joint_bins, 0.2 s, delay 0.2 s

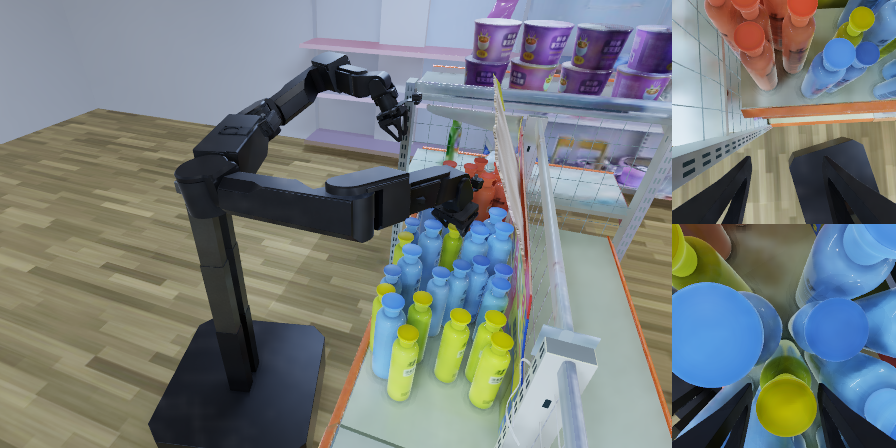R joints -98 23 103 -68 -100 2 64, 708 -77 174, 24 25 -94, 72 -69 0, 51. L joints 117 -56 -99 115 104 41 -69, 560 238 300, 46 -14 -88, -29 -96 0, 54. Torso joints 40. Base. Camera 497 -962 770, -10 82 -56, 99 12 0

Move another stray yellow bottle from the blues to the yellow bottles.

128 128 128 128 128 128 128 0 128 128 128 128 128 128 128 143 128 128 128 128
